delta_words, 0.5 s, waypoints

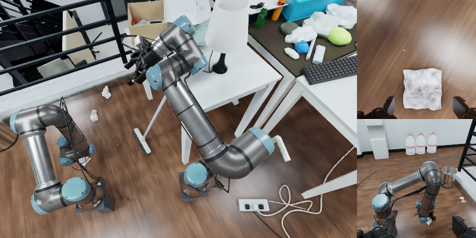R -208 619 579, -77 61 -19, -24 0 97, 87. L -771 1551 576, 0 100 0, -52 0 -85, 88. Camera 1609, 0 86 52, 100 0 0

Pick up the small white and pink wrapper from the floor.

R right 1 tipaway 0 L right 4 down 51 near 4 tipaway 0 close 4
